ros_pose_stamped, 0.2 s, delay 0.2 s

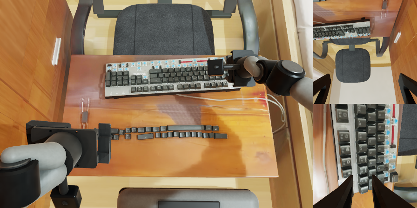R 525 -109 93, 26 27 -93, 96 6 28, 24. L 277 247 350, 57 1 -82, 2 100 2, 89. Camera 148 95 852, 34 2 -94, 2 -100 -1
right_pose: {position: {x: 0.5251, y: -0.1093, z: 0.0927}, orientation: {x: 0.660, y: 0.727, z: 0.189, w: 0.004}}
right_gripper: {position: 0.0238}
left_pose: {position: {x: 0.2774, y: 0.2472, z: 0.3496}, orientation: {x: 0.014, y: 0.954, z: 0.009, w: 0.299}}
left_gripper: {position: 0.0894}

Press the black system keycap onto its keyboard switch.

right_pose: {position: {x: 0.4298, y: -0.0923, z: 0.0893}, orientation: {x: 0.669, y: 0.715, z: 0.204, w: 0.022}}
right_gripper: {position: 0.0235}
left_pose: {position: {x: 0.2774, y: 0.2472, z: 0.3495}, orientation: {x: 0.014, y: 0.954, z: 0.008, w: 0.298}}
